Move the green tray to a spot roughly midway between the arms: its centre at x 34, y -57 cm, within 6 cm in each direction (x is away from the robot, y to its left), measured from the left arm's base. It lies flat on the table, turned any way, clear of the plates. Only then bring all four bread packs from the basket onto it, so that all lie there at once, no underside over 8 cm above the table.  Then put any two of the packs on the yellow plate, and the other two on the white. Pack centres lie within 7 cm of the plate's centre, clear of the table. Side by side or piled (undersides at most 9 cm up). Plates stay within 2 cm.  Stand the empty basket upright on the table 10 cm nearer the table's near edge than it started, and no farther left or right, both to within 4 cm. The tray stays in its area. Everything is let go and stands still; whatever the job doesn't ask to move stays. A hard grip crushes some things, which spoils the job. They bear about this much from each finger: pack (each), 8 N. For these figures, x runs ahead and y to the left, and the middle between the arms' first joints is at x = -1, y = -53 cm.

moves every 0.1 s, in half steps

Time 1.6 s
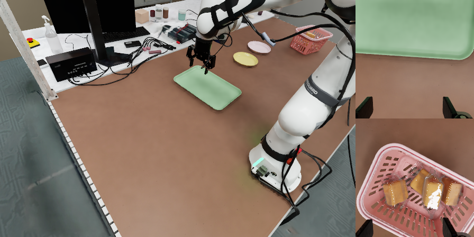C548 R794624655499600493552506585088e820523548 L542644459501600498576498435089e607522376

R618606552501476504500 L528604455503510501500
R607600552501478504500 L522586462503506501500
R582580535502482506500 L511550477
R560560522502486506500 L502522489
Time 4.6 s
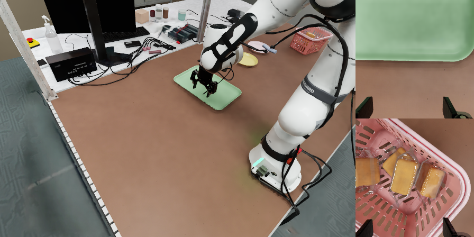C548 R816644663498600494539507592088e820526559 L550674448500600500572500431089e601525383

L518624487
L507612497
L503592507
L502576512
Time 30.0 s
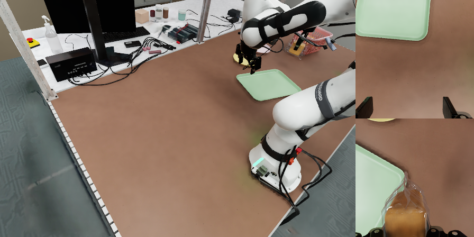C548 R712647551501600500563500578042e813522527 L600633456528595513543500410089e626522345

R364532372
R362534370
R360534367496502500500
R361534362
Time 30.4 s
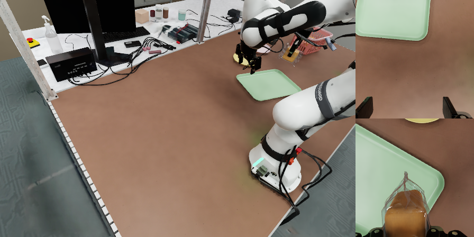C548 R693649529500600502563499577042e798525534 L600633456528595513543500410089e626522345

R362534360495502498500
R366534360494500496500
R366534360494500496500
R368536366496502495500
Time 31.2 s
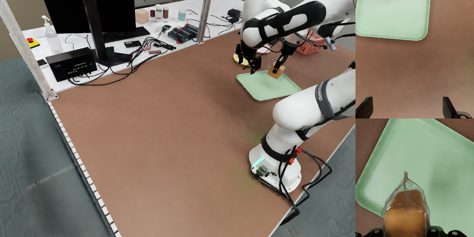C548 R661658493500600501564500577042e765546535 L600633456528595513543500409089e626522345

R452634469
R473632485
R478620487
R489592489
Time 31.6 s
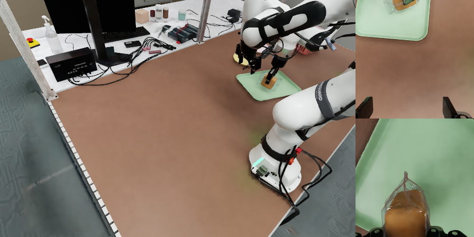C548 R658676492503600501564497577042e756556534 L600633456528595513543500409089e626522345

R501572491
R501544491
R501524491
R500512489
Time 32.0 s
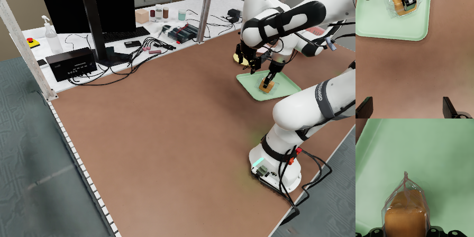C548 R659682492503600501564497577042e754559534 L600633456528595513543500409089e626522345

R500508489
R501508491
R501508491
R502508493
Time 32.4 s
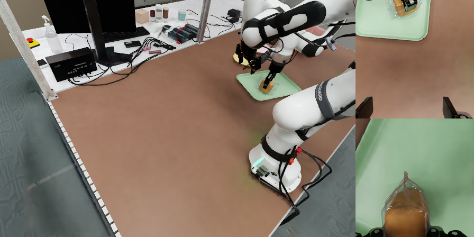C548 R658683491502600500564498577042e754559534 L600633456528595513543500409089e626522345

R503506497
hold
hold
hold
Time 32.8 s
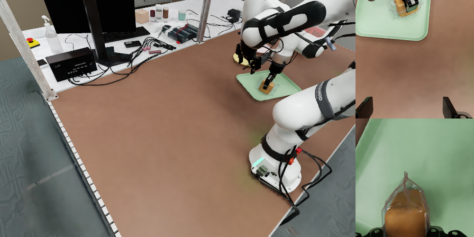C548 R659684490502600500564499577042e754559534 L600633456528595513543500410089e626522345

hold
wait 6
R501496502500500500520
R501496502500500500520
R501498502500500500517
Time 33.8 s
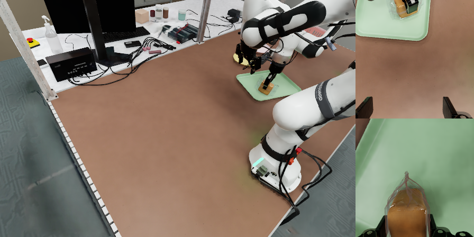C548 R658683490501600500564499577058e754559534 L600633456528595513543500410089e626522345

R503498501500500500508
R503500501
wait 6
R510474503
R519450506
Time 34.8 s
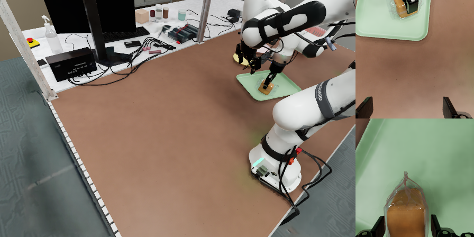C548 R659682491501600500563499577062e755558534 L600633456528595513543500410089e626522345

R519406506
R520370501
R529362508
R539370518
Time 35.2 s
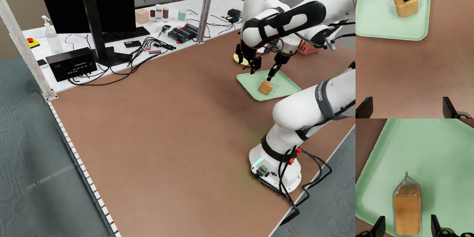C548 R659666492498600501565500576062e761550535 L600633456528595513543500410089e626522345

R559406542500502494500
R573438562500504496500
R593468589502508495500
R609484607503508497500
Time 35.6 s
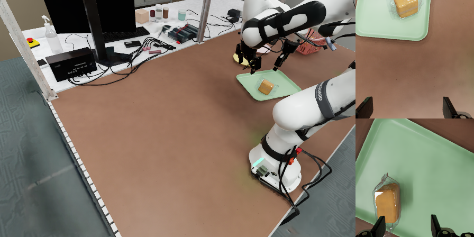C548 R667656503500600504568498573062e772540536 L600633456528595513543500410089e626522345

R620490615502510499500
R629490620503510503500
R634486623504510505500
R636482622506510504500
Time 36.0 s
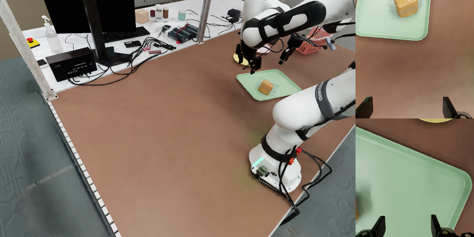C548 R684656523500600507574495567062e787530537 L600633456528595513543500410089e626522345

R634480623507508506500
R631480622507508506500
R629480620505508507500
R625480622505508509500
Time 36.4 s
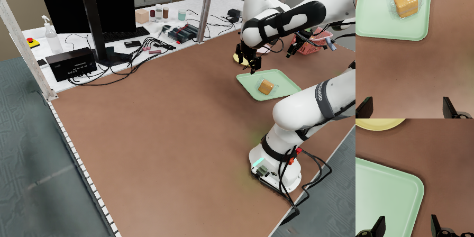C548 R704655543500599511579493561062e804524532 L600633456528595513543500410089e626522345

R620480621505508509527
R618480620507508508527
R615482619507508508523
R613482620507508508514
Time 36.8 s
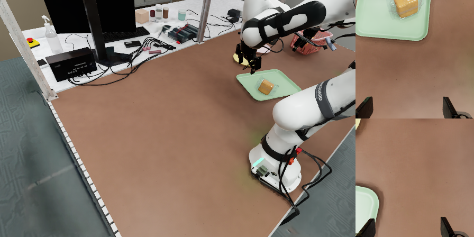C548 R721654561499599515583493555084e817521527 L600633456528595513543500410089e626522345

R612482620507508508500
R610482621507508508500
R609482624507508508500
R607482626509506507500
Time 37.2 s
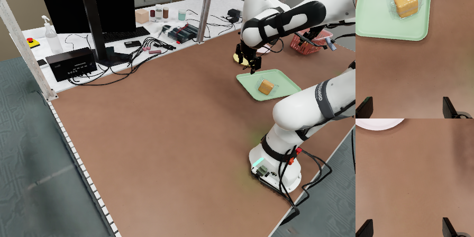C548 R742653582498598518588494547088e828522521 L600633456528595513543500410089e626522345

R607482631510506505500
R608484634510506505500
R607484637510506505500
R608484639510506503500
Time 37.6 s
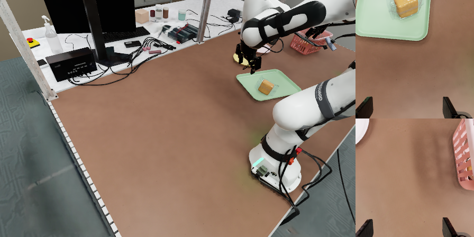C548 R760652601496597522592494540088e832523518 L600633456528595513543500410089e626522345

R608486639510506503500
R607486641511506502500
R608488645511506502500
R609492647511506500500
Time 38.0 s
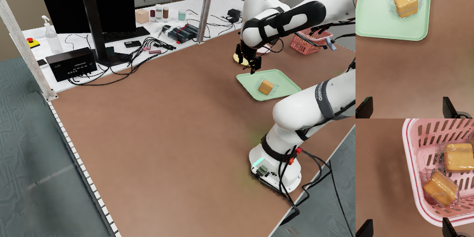C548 R778650620495596528594495532088e833522519 L600633456528595513543500410089e626522345

R606498650508506499500
R601500654507506497500
R581522653505504496500
R563542650504502494500
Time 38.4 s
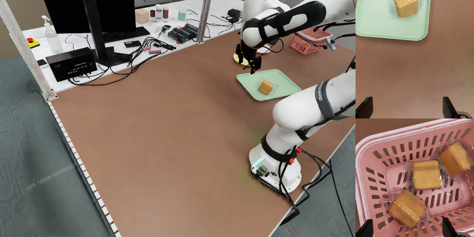C548 R794649636495595532597497526088e830522527 L600633456528595513543500410089e626522345

R536580630502498493500
R518610615500496494500
R505612586500494494500
R499602566500494494500
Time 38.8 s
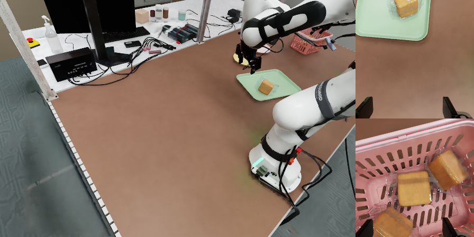C548 R798661647495594533597496525088e823522544 L600633456528595513543500410089e626522345

R496570551500494494500
R493538545500494496500
R492516541500494496500
R491504540501494497500
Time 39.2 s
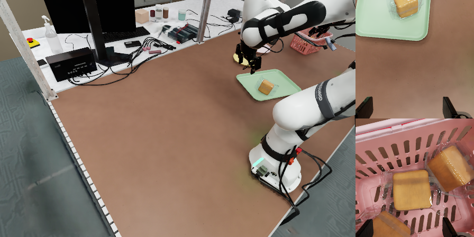C548 R798667648496595532597495524088e819524553 L600633456528595513543500410089e626522345

R492502535501494497500
R490504531501492497500
R491506527500494496500
R494508517
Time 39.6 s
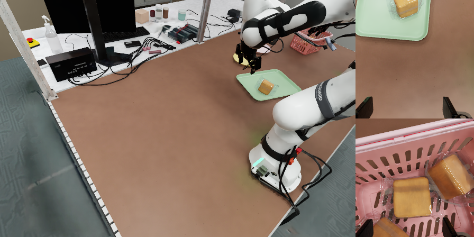C548 R798667651496594533596495527088e818525554 L600633456528595513543500410089e626522345

R497508510
R503504503
R504500499
R505496496
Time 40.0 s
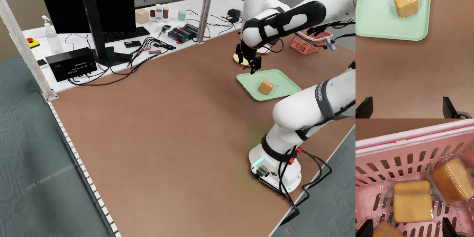C548 R797668653497595532596493528088e817526557 L600633456528595513543500410089e626522345

R505494496
R502494495
R500494496
R500494494
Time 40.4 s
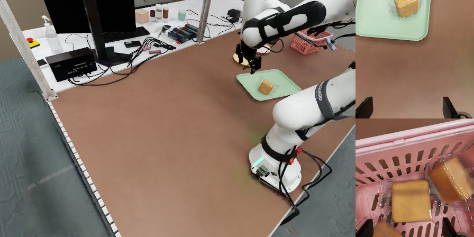C548 R797668653497595532596493528088e817526557 L600633456528595513543500410089e626522345

R500494494
R500494494
R500496494
R500498494
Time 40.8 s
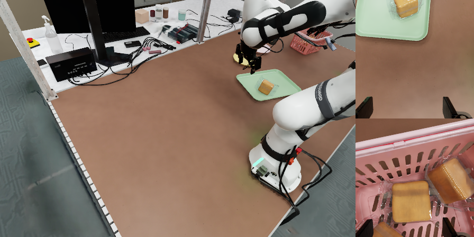C548 R797668653497594533596493527088e817525556 L600633456528595513543500410089e626522345

R502500493
R502500493
R500500494
R500500496
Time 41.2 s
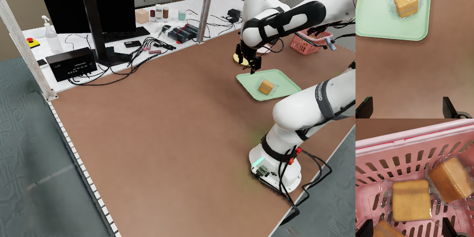C548 R797668653497595532596493527088e817525556 L600633456528595513543500410089e626522345

hold
hold
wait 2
R498526518503500503500
R496552536506500504500
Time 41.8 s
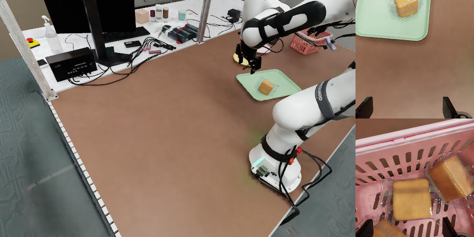C548 R797668652496595532596495527088e817526557 L600633456528595513543500410089e626522345

R496574546508498504500
R499594554509498501500
R500598556506498500500
R497598559
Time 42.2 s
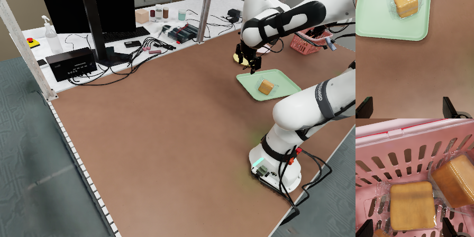C548 R797677655495594534596495527088e814530566 L600633456528595513543500410089e626522345

R494588558
R493582556
R496560540
R498542524
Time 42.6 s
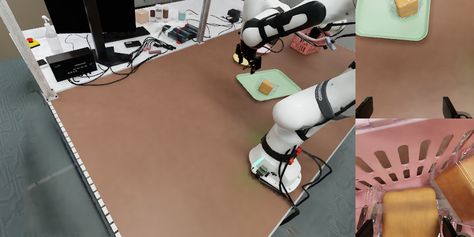C548 R796686659496594533596495527088e812535575 L600633456528595513543500410089e626522345

R500526517505498502481
R500516517507498502481
R500512517507500502484
R500514517504500500494
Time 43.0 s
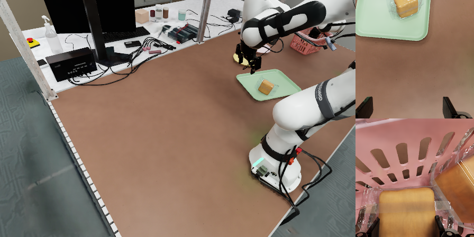C548 R796687659495594534596495527069e812536577 L600633456528595513543500410089e626522345

R499516513
R499516513
R499514513
R500514513
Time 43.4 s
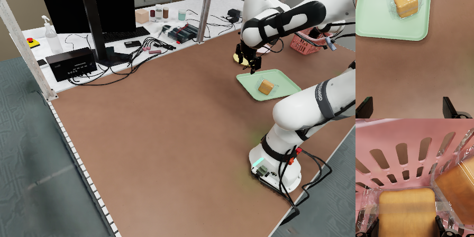C548 R796688660495594535596495527069e812537578 L600633456528595513543500410089e626522345

R500512511
R501508508
R501502504
R503478490
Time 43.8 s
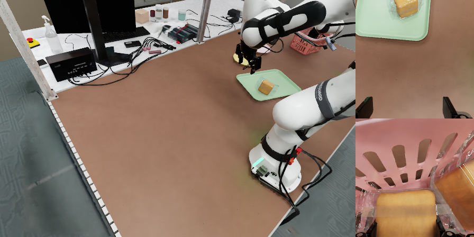C548 R796689661495593535596495527069e812538579 L600633456528595513543500410089e626522345

R504456477
R506424470
R506392464
R506386464
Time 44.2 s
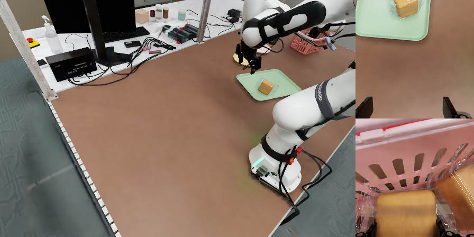C548 R797683662495593537596494527069e812535575 L600633456528595513543500410089e626522345

R502392465
R499422464
R499450462
R500472461
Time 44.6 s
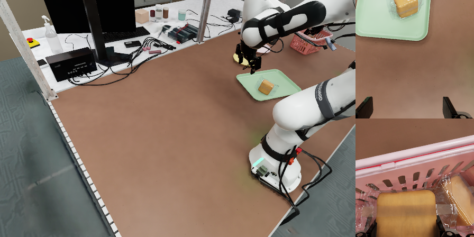C548 R797673662495592538596494527069e814530567 L600633456528595513543500410089e626522345

R501484463
R502486465
R501484468
R499482475
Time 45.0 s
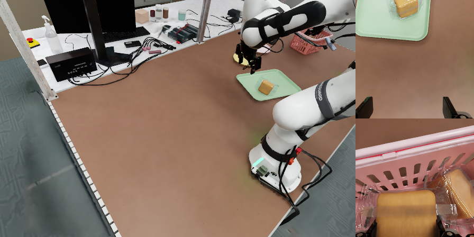C548 R797674659495593536596494528069e814529565 L600633456528595513543500410089e626522345

R497480482
R498484490
R499490496
hold
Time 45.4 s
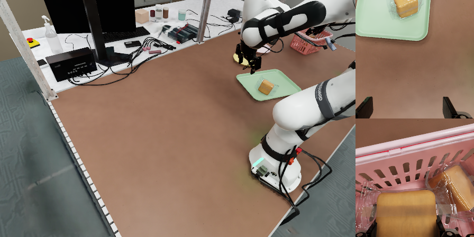C548 R797671657495593535596495527069e815528562 L600633456528595513543500410089e626522345

R501504504
R500506504
R500506504
R500506506
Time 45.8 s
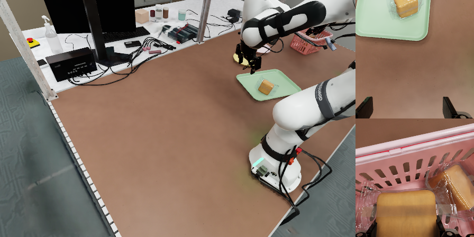C548 R797671657495593535596495527069e815527561 L600633456528595513543500410089e626522345

R500506506
R500506506
R500506506
R500506506
R500504506
R501502508
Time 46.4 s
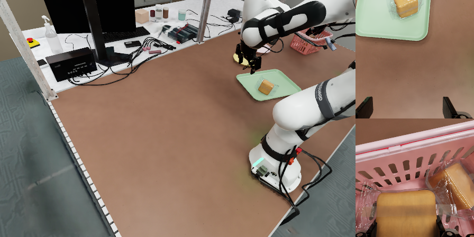C548 R797672657495594535596495527069e815528562 L600633456528595513543500410089e626522345

R499500509
R499500509
R500500506
hold
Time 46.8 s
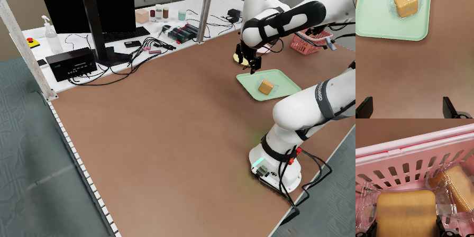C548 R797672658495594535596495527069e815528562 L600633456528595513543500410089e626522345

hold
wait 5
R500476483
R504454464
R499412441
